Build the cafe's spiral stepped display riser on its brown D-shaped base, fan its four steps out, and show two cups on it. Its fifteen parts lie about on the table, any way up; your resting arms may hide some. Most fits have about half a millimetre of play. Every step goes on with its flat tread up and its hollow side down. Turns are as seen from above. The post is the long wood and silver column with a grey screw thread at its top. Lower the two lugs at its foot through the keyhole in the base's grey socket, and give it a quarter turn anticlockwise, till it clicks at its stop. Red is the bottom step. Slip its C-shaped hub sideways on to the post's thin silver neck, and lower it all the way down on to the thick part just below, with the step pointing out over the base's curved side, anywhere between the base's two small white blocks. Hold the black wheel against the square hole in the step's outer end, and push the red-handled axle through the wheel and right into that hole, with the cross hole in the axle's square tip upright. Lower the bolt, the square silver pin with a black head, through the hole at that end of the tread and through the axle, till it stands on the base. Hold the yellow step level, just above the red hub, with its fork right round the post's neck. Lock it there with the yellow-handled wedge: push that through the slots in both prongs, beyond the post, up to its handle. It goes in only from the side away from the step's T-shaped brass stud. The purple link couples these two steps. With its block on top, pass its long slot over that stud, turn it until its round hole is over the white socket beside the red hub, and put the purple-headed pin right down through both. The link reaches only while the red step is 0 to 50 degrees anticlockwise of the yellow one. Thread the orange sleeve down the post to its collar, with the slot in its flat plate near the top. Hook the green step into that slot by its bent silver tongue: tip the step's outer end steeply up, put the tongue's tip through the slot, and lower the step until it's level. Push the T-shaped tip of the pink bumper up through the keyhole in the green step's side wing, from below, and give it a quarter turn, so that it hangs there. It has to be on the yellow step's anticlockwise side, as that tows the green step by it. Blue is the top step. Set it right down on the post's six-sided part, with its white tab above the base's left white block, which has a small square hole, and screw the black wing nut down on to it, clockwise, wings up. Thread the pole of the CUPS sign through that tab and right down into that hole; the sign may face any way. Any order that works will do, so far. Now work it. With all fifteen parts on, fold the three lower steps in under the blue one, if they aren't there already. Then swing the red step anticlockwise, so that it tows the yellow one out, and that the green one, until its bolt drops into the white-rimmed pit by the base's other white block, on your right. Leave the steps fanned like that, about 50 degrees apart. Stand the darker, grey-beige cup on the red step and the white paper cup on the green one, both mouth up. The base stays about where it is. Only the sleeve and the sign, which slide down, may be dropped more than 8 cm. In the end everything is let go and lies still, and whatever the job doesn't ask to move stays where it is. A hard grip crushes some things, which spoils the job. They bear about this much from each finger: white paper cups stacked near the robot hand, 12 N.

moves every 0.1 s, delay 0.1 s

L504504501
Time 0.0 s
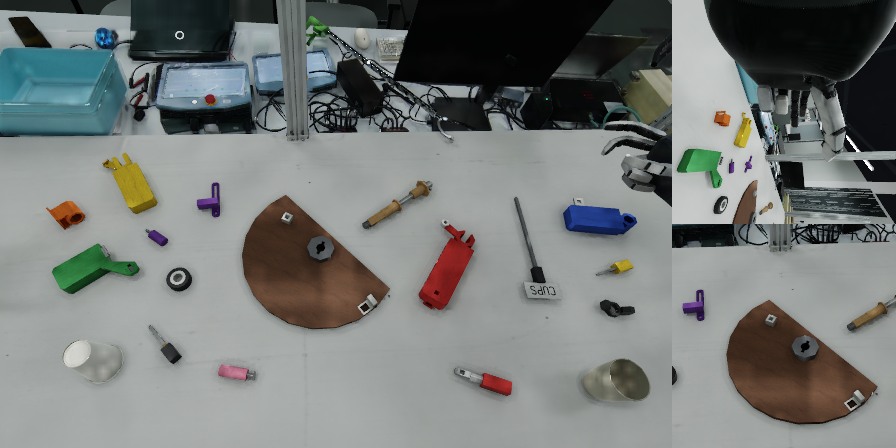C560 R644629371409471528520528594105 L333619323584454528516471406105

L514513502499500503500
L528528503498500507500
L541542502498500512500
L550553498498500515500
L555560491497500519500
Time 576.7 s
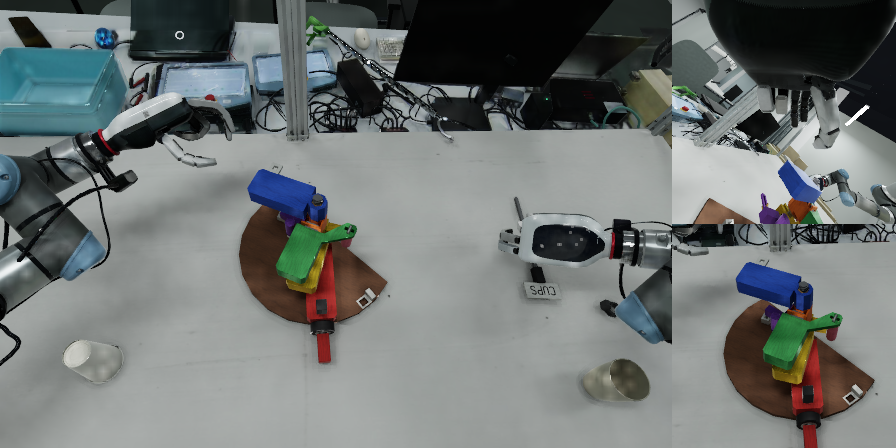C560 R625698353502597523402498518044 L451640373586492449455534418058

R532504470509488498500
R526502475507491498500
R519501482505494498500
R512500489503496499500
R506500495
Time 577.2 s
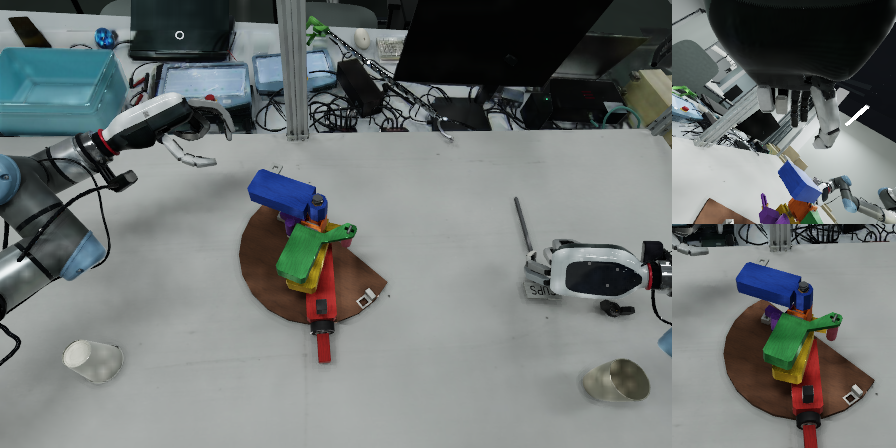C560 R637699341501594535400500502044 L451640373586492449455534418058

R502500500
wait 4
R500500501
R500501501
R500502501
R500503501
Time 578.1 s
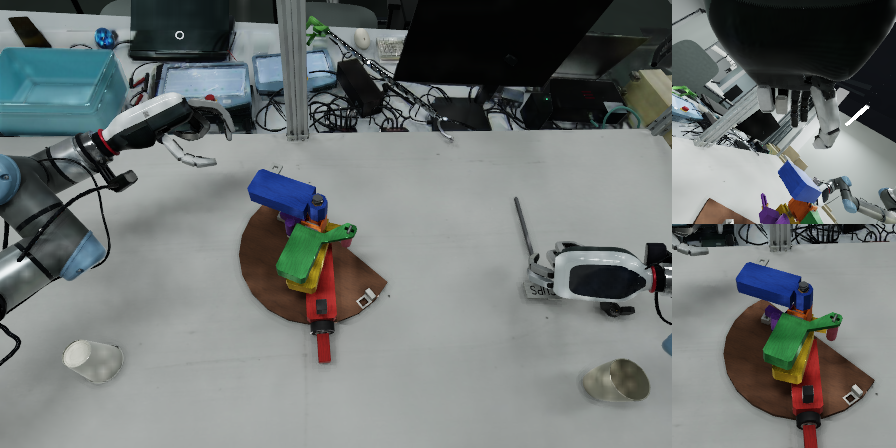C560 R638700340500594535400500501044 L451640373586492449455534418058

R500503501
R499503501
R499503501
R499503501
R499503501
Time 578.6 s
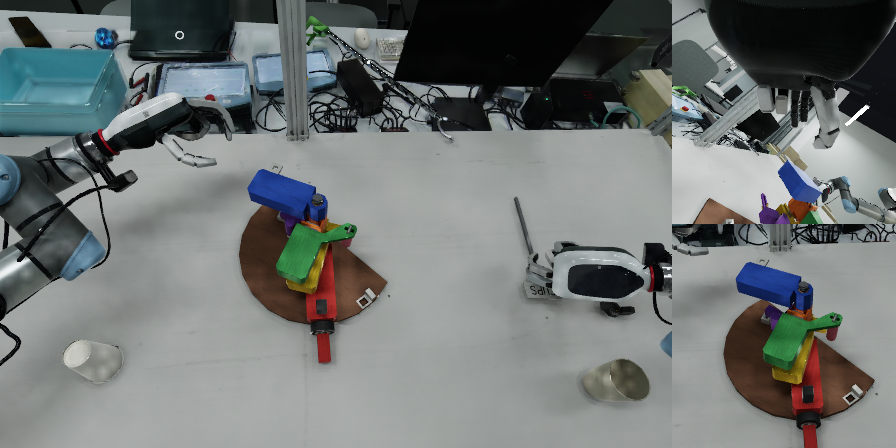C560 R638701341500593536400500501044 L451640373586492449455534418058

R499503501
R499503500
R500503500
R499503500
R500503501
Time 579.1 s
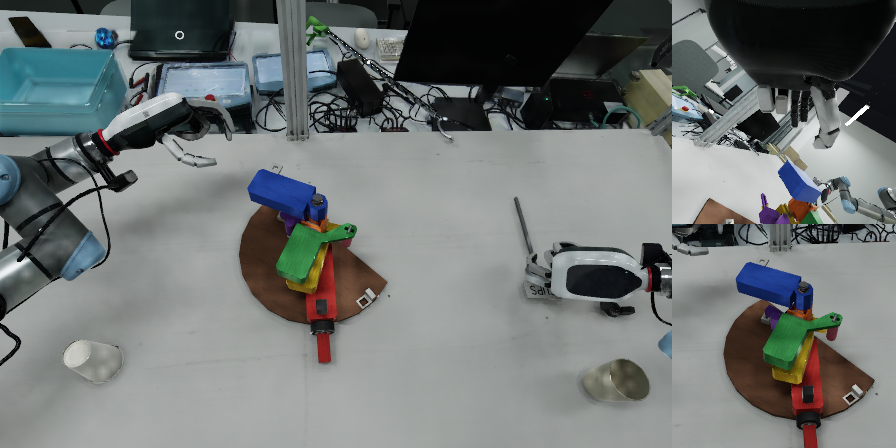C560 R638702341500593536400500501043 L451640373586492449455534418058

R499503501
R500503501
R499503500
R499503501
R499503501
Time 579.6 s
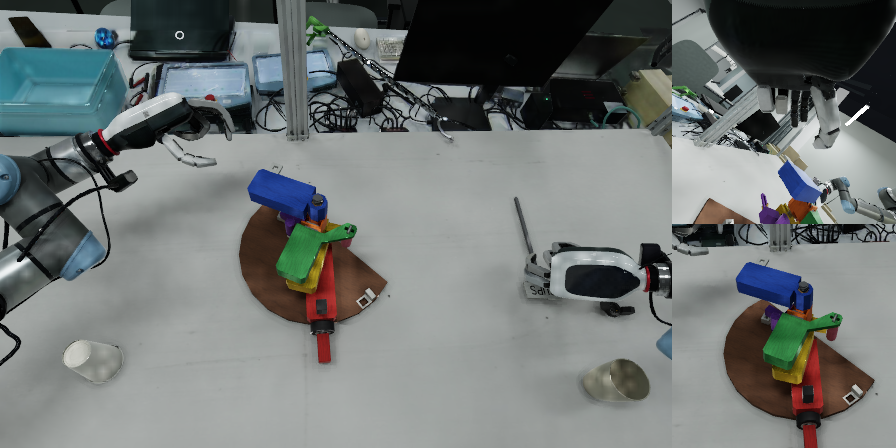C560 R638703342500593536400500501043 L451640373586492449455534418058

R499503501
R499503500
R499502500
R500502500
R500503501
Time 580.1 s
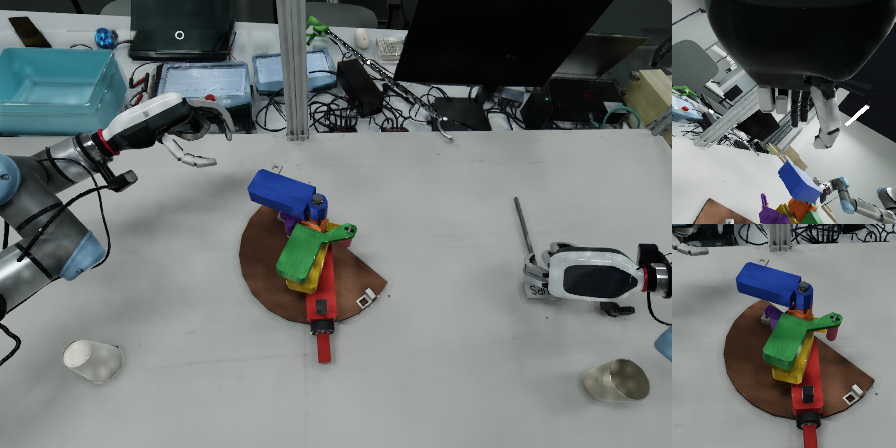C560 R638704342500593536400500501043 L451640373586492449455534418058

R500503501
R499503501
R499503500
R499504501
R499503501
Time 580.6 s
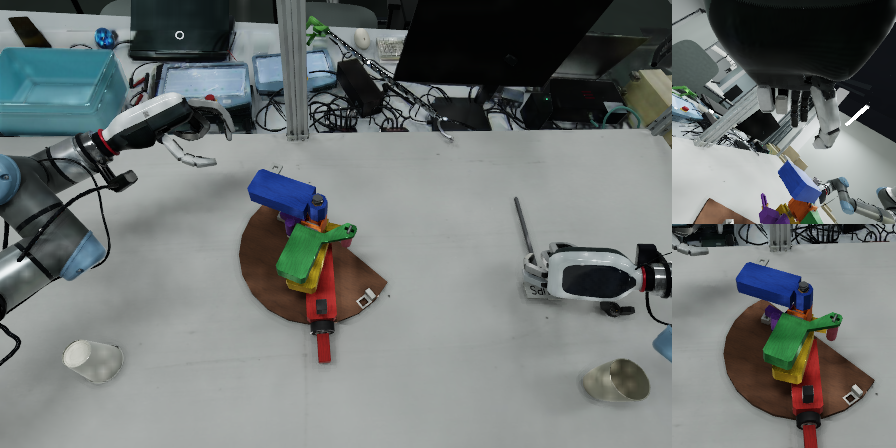C560 R638705343500593536400500501043 L451640373586492449455534418058

R499503501
R499503500
R499504500
R499502500
R499502501500500500495
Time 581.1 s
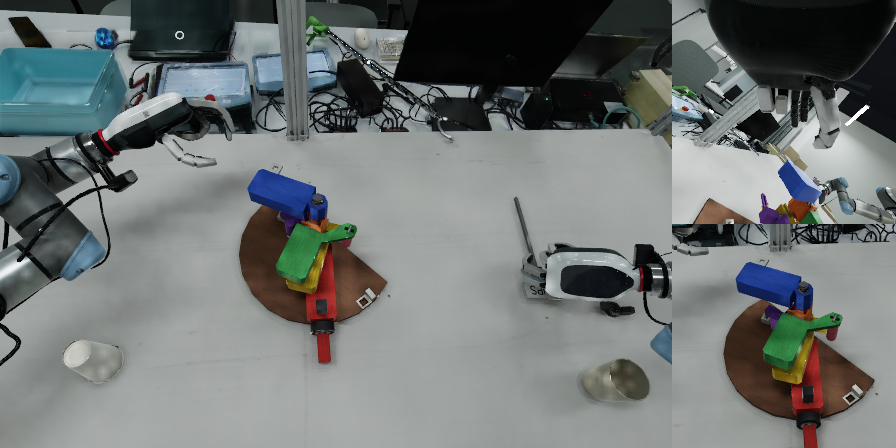C560 R638706343500593536400500501043 L451640373586492449455534418058

R500502501501500500495
R500503501
R500503500
R500504500
R499503500
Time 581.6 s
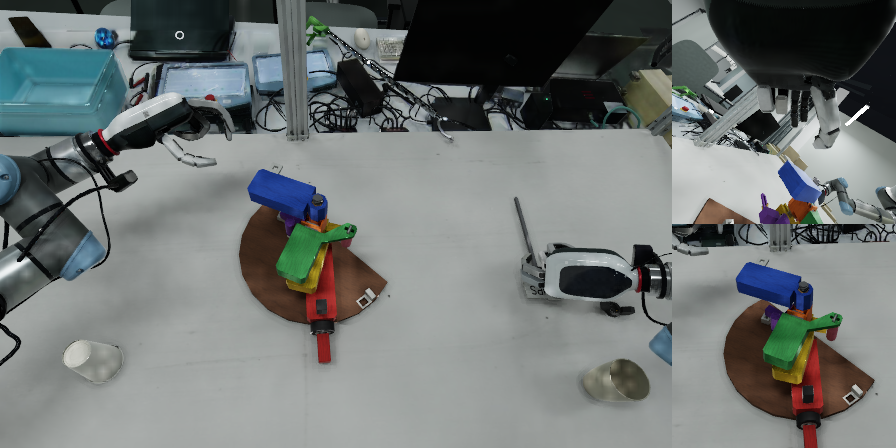C560 R638707343500593536400500501038 L451640373586492449455534418058

R499503501499500500491
R499503500499500500491
R500503500
R500502500
R500503501
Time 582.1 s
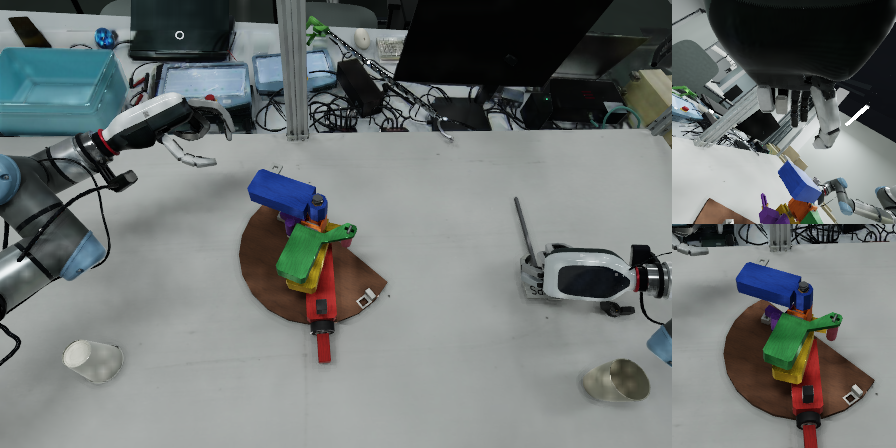C560 R638708344500593536400500501028 L451640373586492449455534418058

R499503501
R499502500
hold
hold
hold
R500500500500500500474
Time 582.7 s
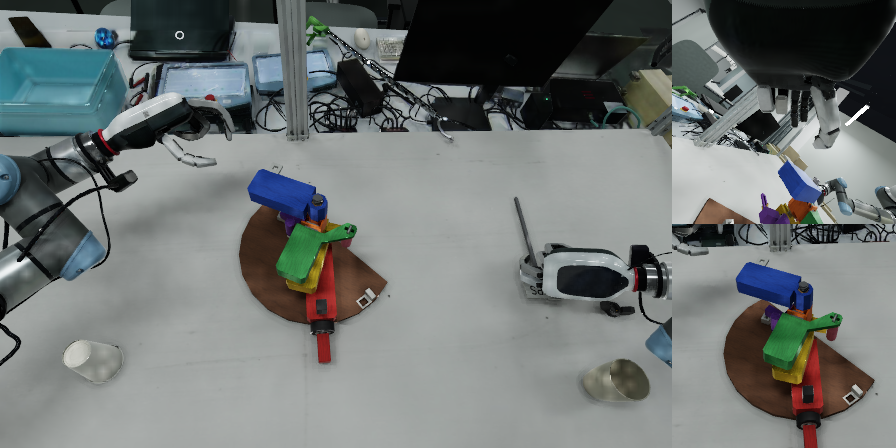C560 R638709344500593536400500501028 L451640373586492449455534418058

R500500500500500500474
R500500500500500500486
R500500500500500500486
R500500500500500500486
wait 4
R500486500
R500472500
R497458505498504501490
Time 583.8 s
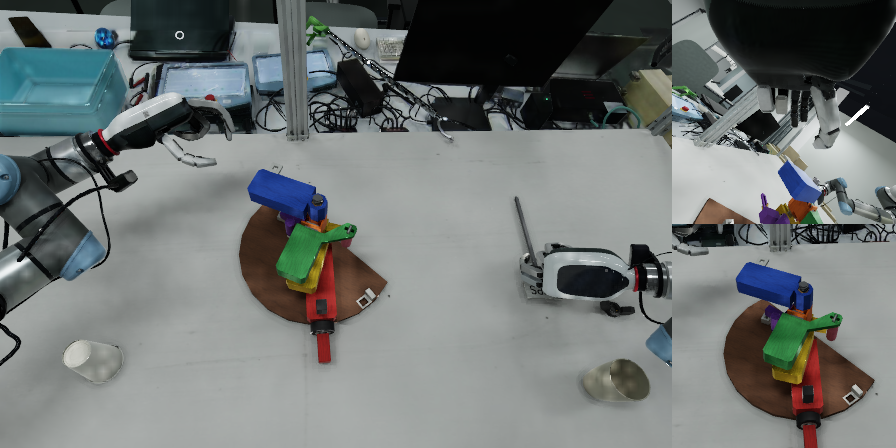C560 R638706344500593536400500501019 L451640373586492449455534418058

R494456510496507502490
R487454520492511505490
R484455525490513506490
R480456529488515507490
R480456529488516507490
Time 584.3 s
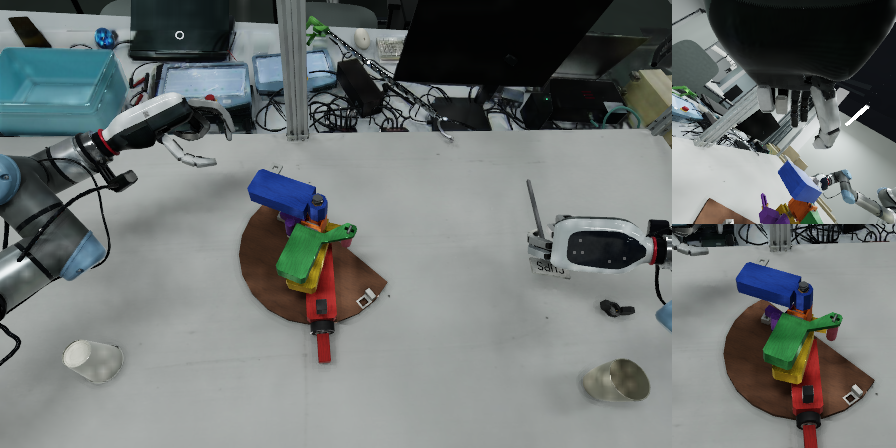C560 R633687351499597526401495515019 L451640373586492449455534418058

R480456529488516507490
R480455529489516507490
R480456529489515506490
R480456530489516507490
R487471520493510504490
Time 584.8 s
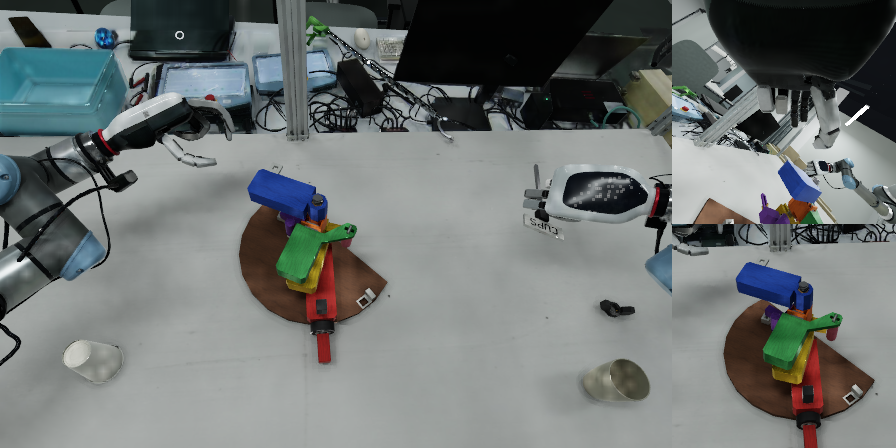C560 R624668363493599508409491540019 L451640373586492449455534418058

R494486509497505502490
hold
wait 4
R497499502500500501490
R488498507498503503490
R474497515495507505490
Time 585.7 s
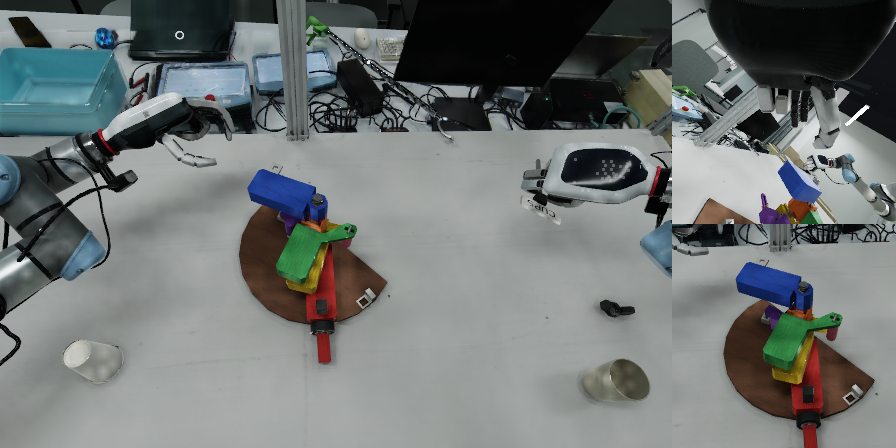C560 R621662367490599504412490547019 L451640373586492449455534418058

R458497523491512508490
R443496528489516510490
R430494531487519513490
R418491532486521514490
R408487531485523516490
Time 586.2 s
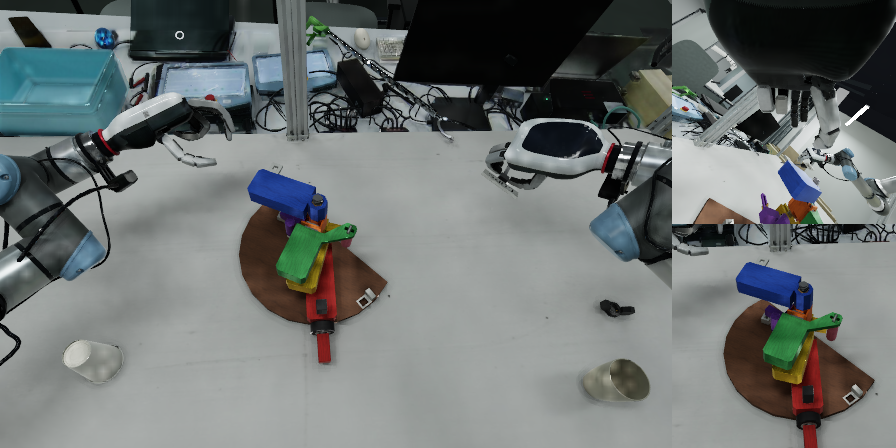C560 R599660378476597493427486567019 L451640373586492449455534418058

R399483528485526517490
R393478522485527519490
R389473516486528520490
R389467509488528520490
R391460502489528520490
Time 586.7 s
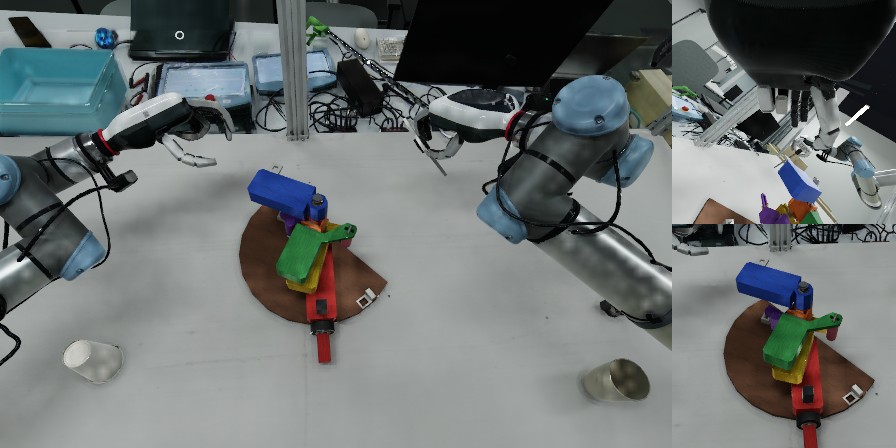C560 R553650389445583489464489593019 L451640373586492449455534418058

R397453494491527520490
R404447487493526520490
R414442481496524519490
R424437476498522518490
R435435473500520517490
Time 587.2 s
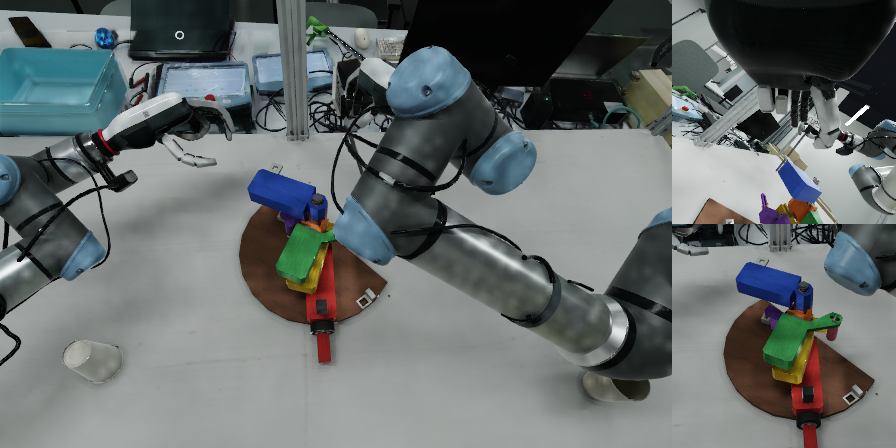C560 R510627385422562508507495600019 L451640373586492449455534418058

R445434471501518516490
R455437472502515514490
R465442473503512512490
R473451477503509509490
R482463482502507507490
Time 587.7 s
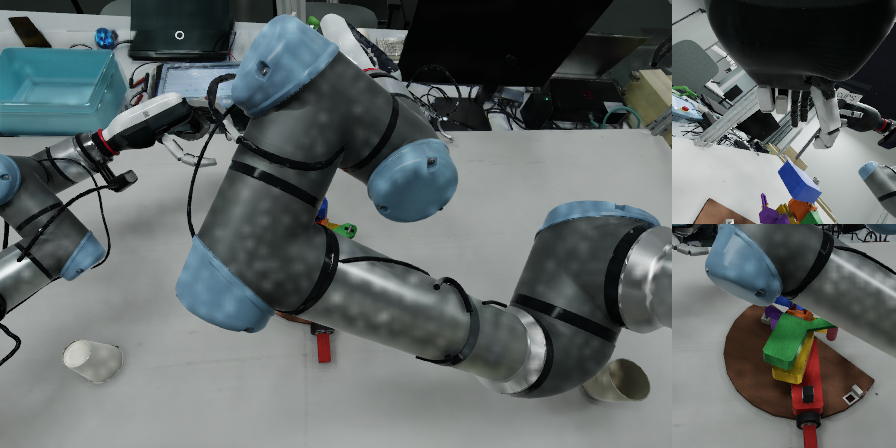C560 R489598373415543530532497595019 L451640373586492449455534418058

R489477489501504504490
R495491495
R498499498
R499501499
hold
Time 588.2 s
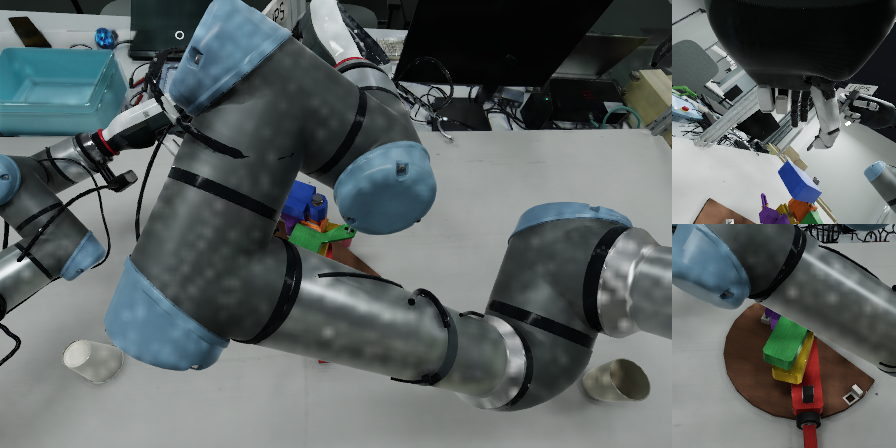C560 R485590370414538535537498593019 L451640373586492449455534418058

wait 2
R495503501
R491505503
R488506504
R489505504
R491505503
R492504503
R493504502
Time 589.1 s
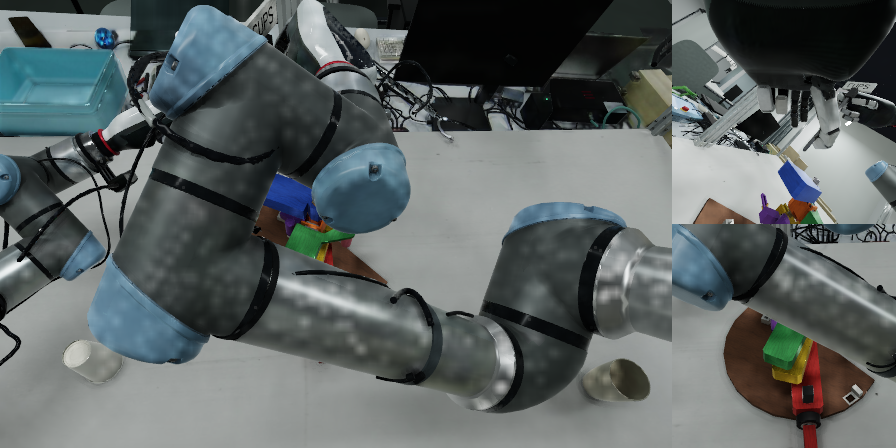C560 R481593371414538535537498593019 L451640373586492449455534418058

R493503503
R494504502
R495503502
R496503501
R498503501
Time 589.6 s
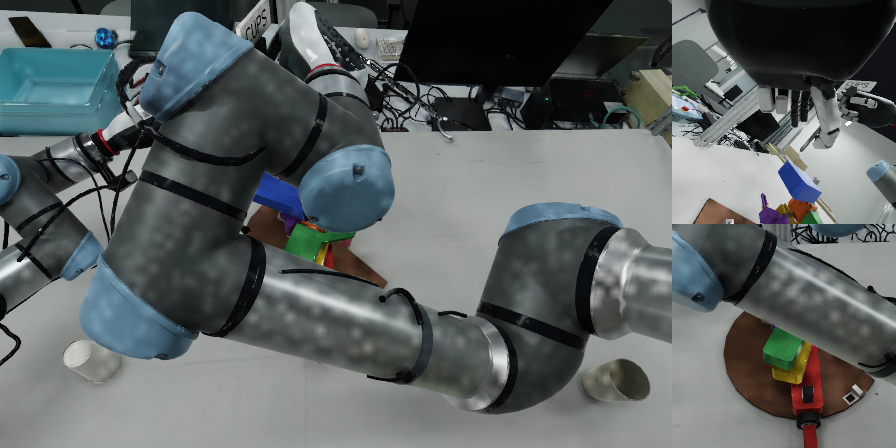C560 R479594372414538535537498593019 L451640373586492449455534418058

R498504500
R499505500
R500506500
R501506501
R501506501
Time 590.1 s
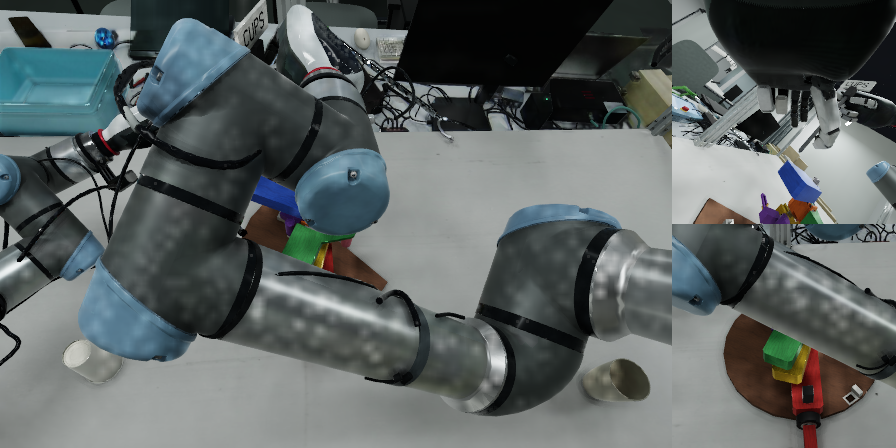C560 R478595372414537535537498593019 L451640373586492449455534418058

R500505501
R500505501
R500505501
R501505500
R501506500
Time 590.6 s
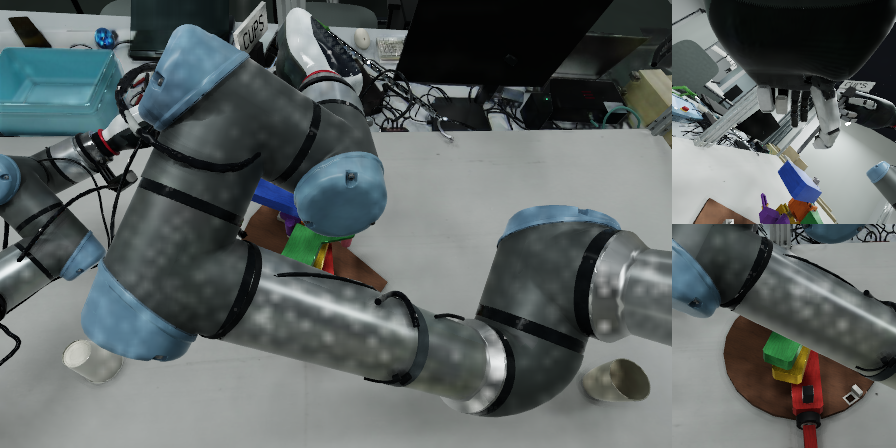C560 R477596373414538535537498593019 L451640373586492449455534418058

R501506500
R500505501
R501505501
R501505501
R501505501
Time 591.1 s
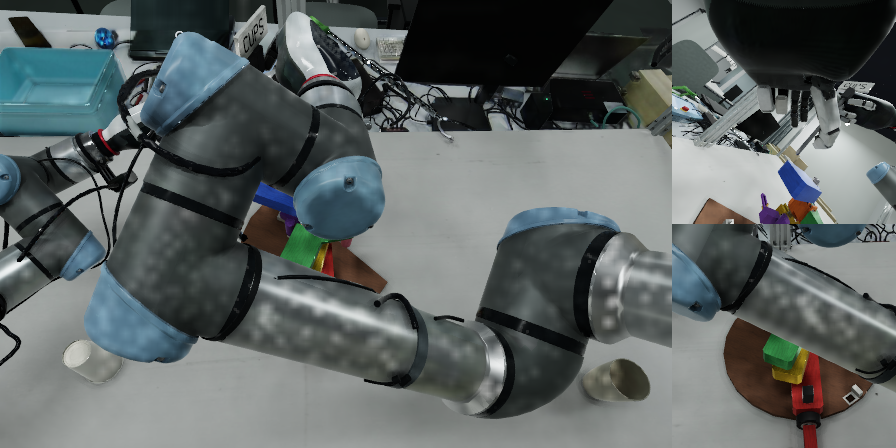C560 R477598373414538535537498593019 L451640373586492449455534418058

R501504500
R501503500
R501502500
R501502501
R501502501
R501502500
hold
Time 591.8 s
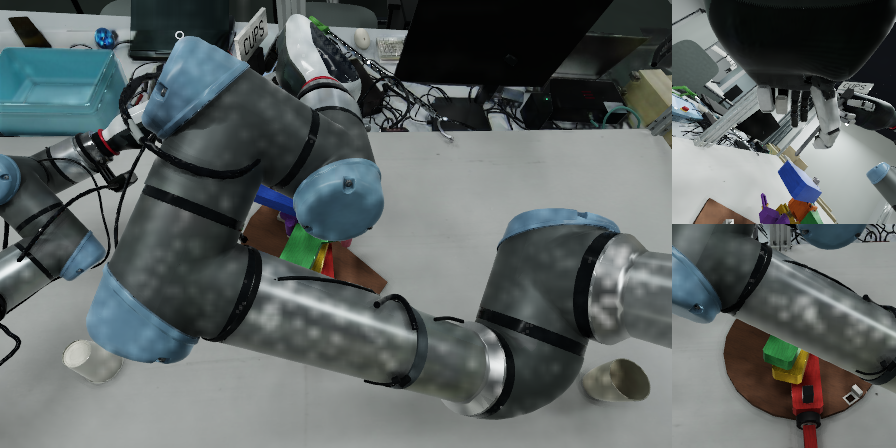C560 R477598373414538535537498593019 L451640373586492449455534418058

hold
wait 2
L501496495496494497500
L502492490493488494500
L503489485490484491500
L502490485491485491500
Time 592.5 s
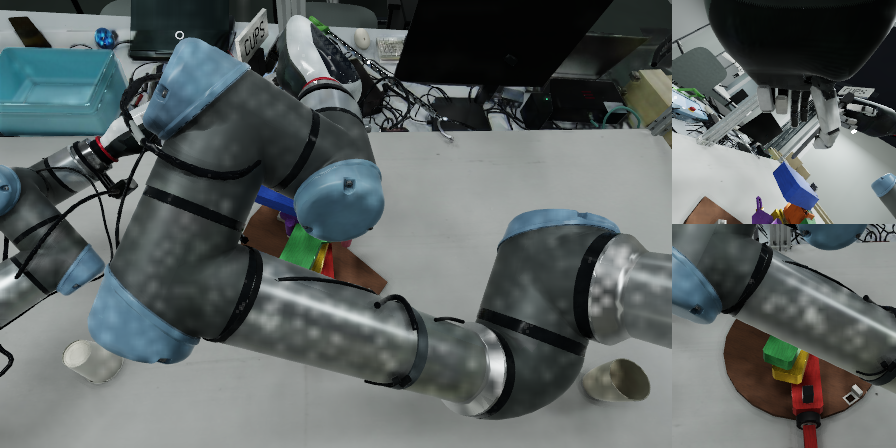C560 R477599373414538535537498593019 L452638371590485458464532412058

L503489485491485491500
L502489485491485491500
L503489485490485491500
L502490485490485491500
L503489485490485491500
